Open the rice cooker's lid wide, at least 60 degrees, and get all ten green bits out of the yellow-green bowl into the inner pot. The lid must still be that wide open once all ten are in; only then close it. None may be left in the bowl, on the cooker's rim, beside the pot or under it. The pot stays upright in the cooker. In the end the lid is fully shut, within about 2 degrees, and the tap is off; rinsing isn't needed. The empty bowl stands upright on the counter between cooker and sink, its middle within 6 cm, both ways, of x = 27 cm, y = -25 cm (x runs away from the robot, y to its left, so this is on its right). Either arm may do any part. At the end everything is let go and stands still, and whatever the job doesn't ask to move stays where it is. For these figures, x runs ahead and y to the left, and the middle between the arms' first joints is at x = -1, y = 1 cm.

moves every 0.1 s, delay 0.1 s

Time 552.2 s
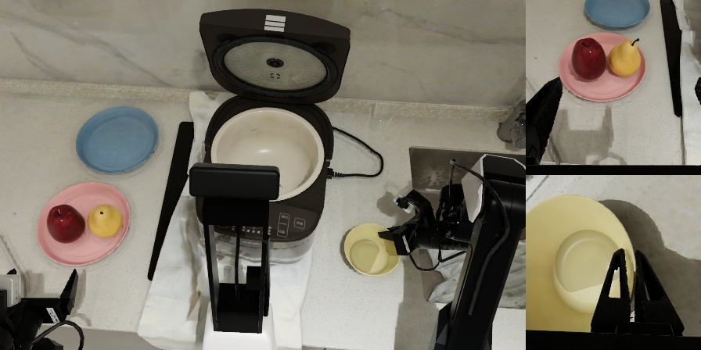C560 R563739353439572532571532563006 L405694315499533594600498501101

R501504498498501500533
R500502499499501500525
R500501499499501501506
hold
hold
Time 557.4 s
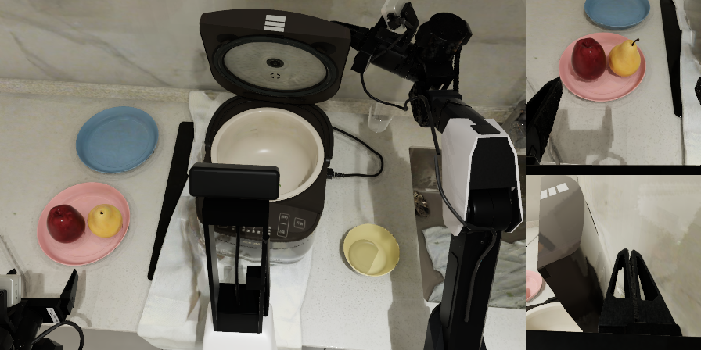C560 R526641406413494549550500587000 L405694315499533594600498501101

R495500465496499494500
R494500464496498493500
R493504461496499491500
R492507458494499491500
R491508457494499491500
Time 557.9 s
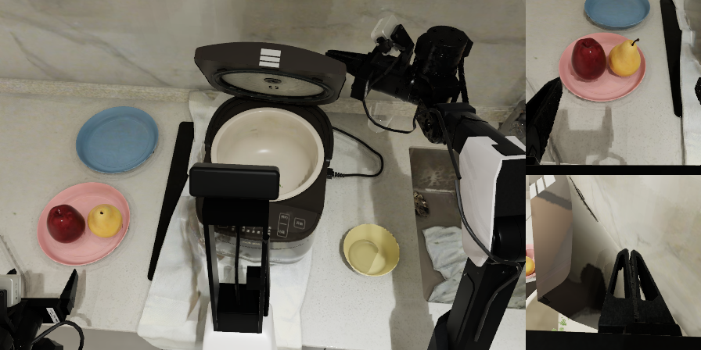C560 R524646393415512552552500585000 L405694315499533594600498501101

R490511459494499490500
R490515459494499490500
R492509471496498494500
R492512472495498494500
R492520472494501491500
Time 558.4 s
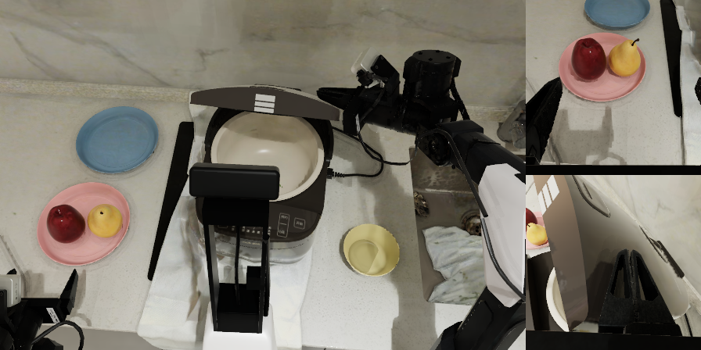C560 R521652379419529551553498585000 L405694315499533594600498501101

R489528466491500490500
R490517474494498494500
R491519476493499494500
R491527476492501491500
R489534472490500489500
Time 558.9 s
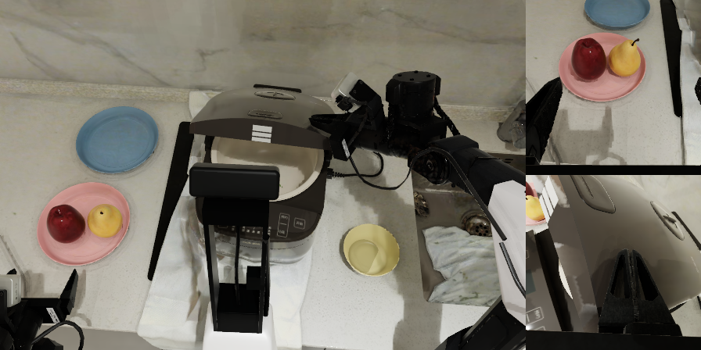C560 R518661370427544552557497582000 L405694315499533594600498501101

R487538473489500488500
R487540474489501488500
R488539476489500490500
R488543478488500490500
R490545481489501489500
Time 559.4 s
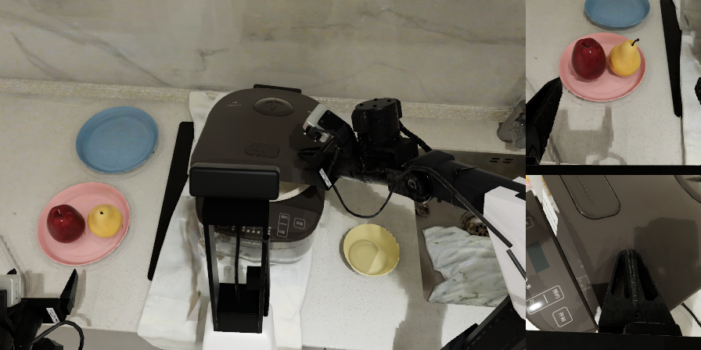C560 R514675361439561550562497579000 L405694315499533594600498501101

R491540483490500490500
R493536485491500492500
R494532488492500493500
R495530489493499494500
R496527490493499495500
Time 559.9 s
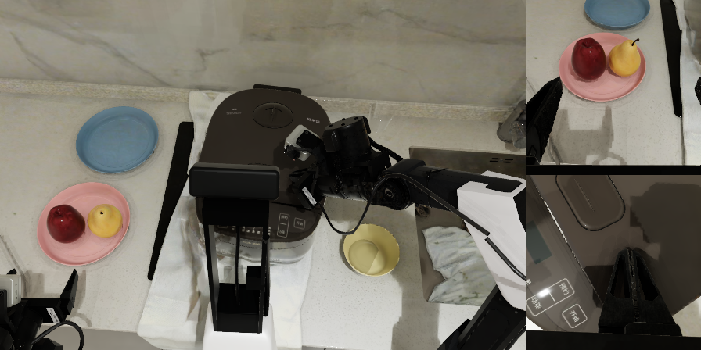C560 R511687358448572546565498576000 L405694315499533594600498501101

R498522491495499496500
R499519492496499497500
R500518493496499497500
R500519494496499497500
R500519494496499498500
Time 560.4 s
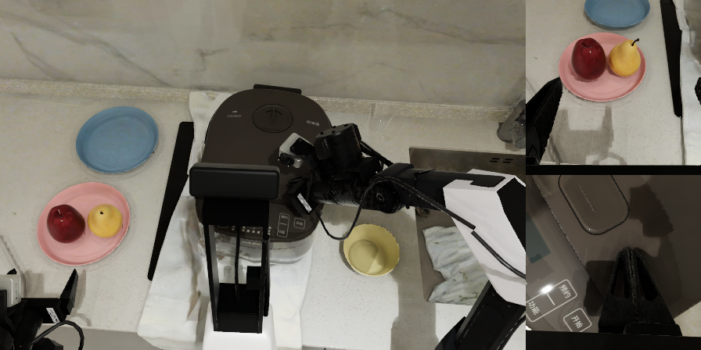C560 R510692357450574545565498576000 L405694315499533594600498501101

R501519494497499498500
R501518494497499498500
R501516494496499498500
R501513494496499498500
R501512494497499498500
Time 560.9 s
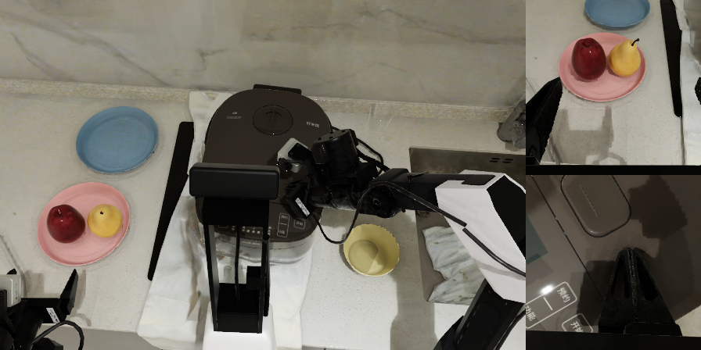C560 R510695356450574544565498576000 L405694315499533594600498501101

R501511494497499498500
R502511494497499497500
R502510495497499497500
R502509495497499498500
R502508496497499498500
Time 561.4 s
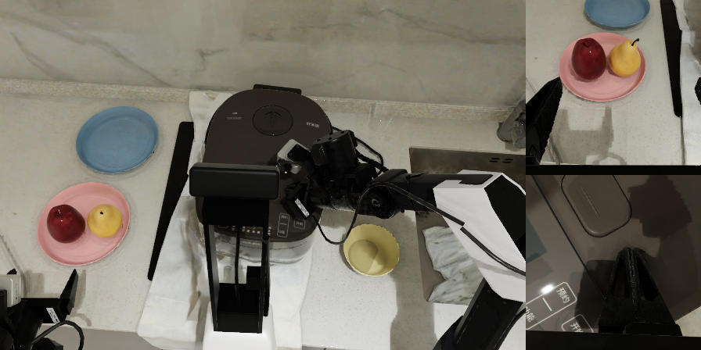C560 R510695356450575544565498576000 L405694315499533594600498501101

R501507496497499498500
R501507496497499498500
R501507496
R501507496
R501507496
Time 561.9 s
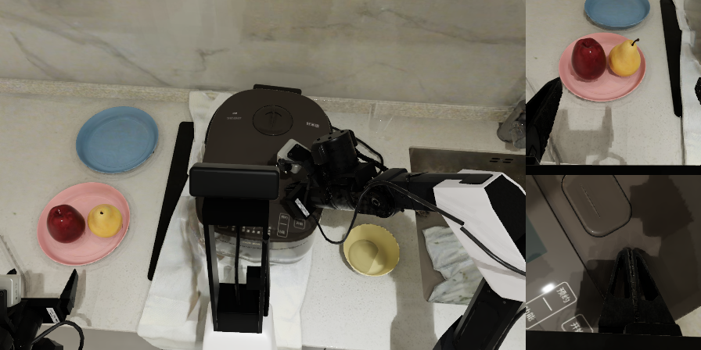C560 R510695356450575544565499576000 L405694315499533594600498501101

R501507496
R501507496
R501507496
R501507496
R504492494498499499514
R506478493498499499508
R514467492500500499526
R519457495503501502520
R523452497506502504537
R524452497507502505526
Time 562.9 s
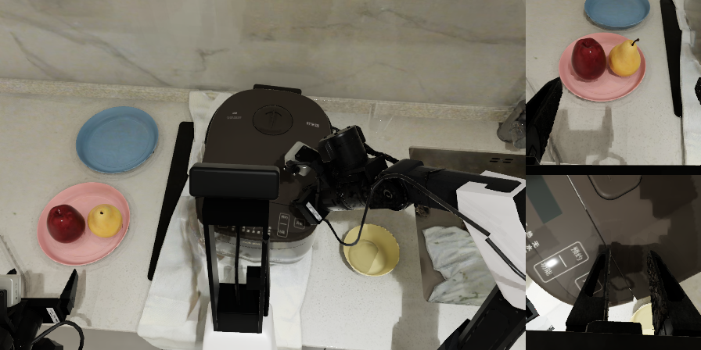C560 R516691350454581536563501578032 L405694315499533594600498501101

R526455496506502505538
R527456496506502505526
R527457496506502504538
R527457495506502504526
R517467500506502504514
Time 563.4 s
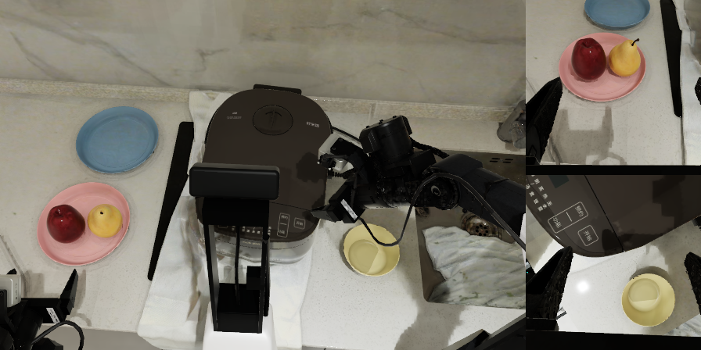C560 R528678344453581535563502578092 L405694315499533594600498501101

R508477504507502504500
R502485505506501503500
R500487505505501503500
R500488505504501503500
R500488504504501503500
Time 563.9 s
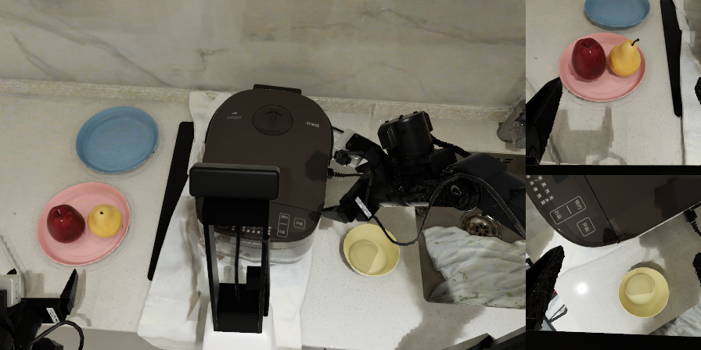C560 R531673343452579537563501577099 L405694315499533594600498501101

R501490503504501502500
R500493502503501501500
R500497501
hold
hold
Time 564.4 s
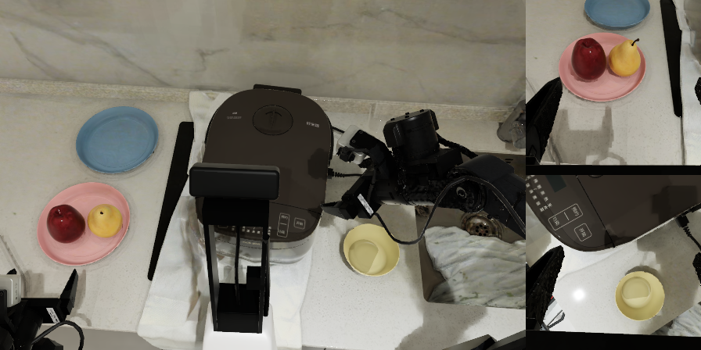C560 R531671344451577541564500577099 L405694315499533594600498501101

hold
hold
hold
hold
hold
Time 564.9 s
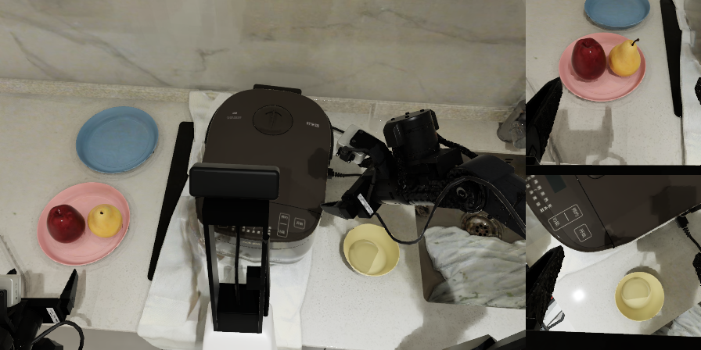C560 R531671345451577541564500577099 L405694315499533594600498501101

hold
hold
hold
hold
hold
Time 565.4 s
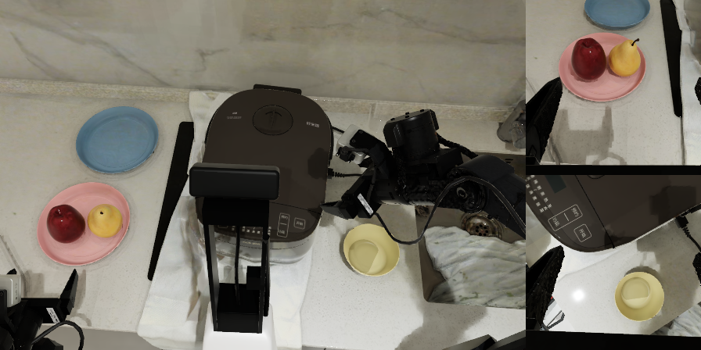C560 R531671345451577541564499577099 L405694315499533594600498501101

done
